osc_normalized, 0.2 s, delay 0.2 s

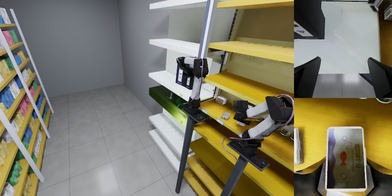R 223 -52 61, 86 22 -46, 24 -97 0, 52. L 190 504 220, 83 -2 -55, 0 -100 4, 87. Camera -804 -465 719, 39 78 -49, 89 -45 0

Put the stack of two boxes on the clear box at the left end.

[-0.004, 0.040, 0.008, -0.004, 0.005, 0.032, 0.13, 0.000, 0.000, 0.000, 0.000, 0.000, 0.000, -1.00]
